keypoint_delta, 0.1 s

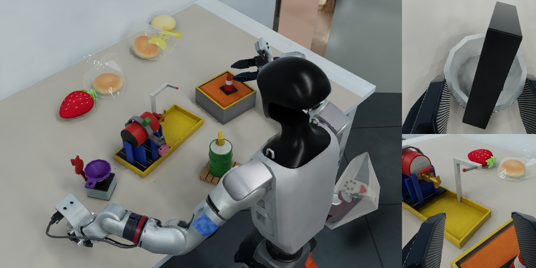R 99 909 1135, -99 16 -3, -3 2 100, 50. L -310 1070 713, -43 73 54, 68 -13 72, 44. Camera 1089, 0 72 70, 100 0 0

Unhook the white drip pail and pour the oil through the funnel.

R500500500 L501505503496504492509501508
